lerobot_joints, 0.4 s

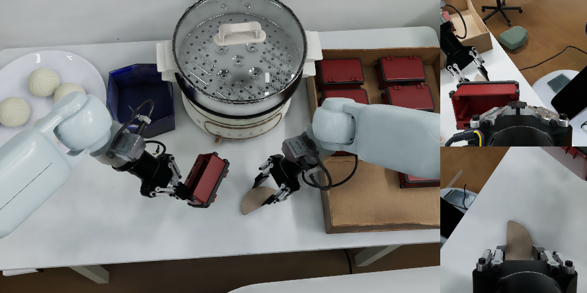R joints 16 52 -91 76 33 5 -45, 416 -100 17, -18 47 -86, 93 36 0, 45. L joints 6 -44 42 -90 -16 3 74, 380 53 146, -29 -58 -76, -87 49 -4, 3. Camera 91 18 1094, 39 -3 -92, -8 -100 0
{"right_j1.pos": 16.1, "right_j2.pos": 52.0, "right_j3.pos": -90.6, "right_j4.pos": 76.3, "right_j5.pos": 33.1, "right_j6.pos": 4.8, "right_j7.pos": -45.1, "right_grip.pos": 50, "left_j1.pos": 6.3, "left_j2.pos": -44.4, "left_j3.pos": 42.3, "left_j4.pos": -89.9, "left_j5.pos": -15.8, "left_j6.pos": 3.3, "left_j7.pos": 74.0, "left_grip.pos": 3}

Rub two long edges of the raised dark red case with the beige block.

{"right_j1.pos": 16.2, "right_j2.pos": 52.0, "right_j3.pos": -90.7, "right_j4.pos": 76.3, "right_j5.pos": 32.9, "right_j6.pos": 5.2, "right_j7.pos": -45.2, "right_grip.pos": 70, "left_j1.pos": 6.3, "left_j2.pos": -44.4, "left_j3.pos": 42.3, "left_j4.pos": -89.9, "left_j5.pos": -15.8, "left_j6.pos": 3.3, "left_j7.pos": 74.0, "left_grip.pos": 0}
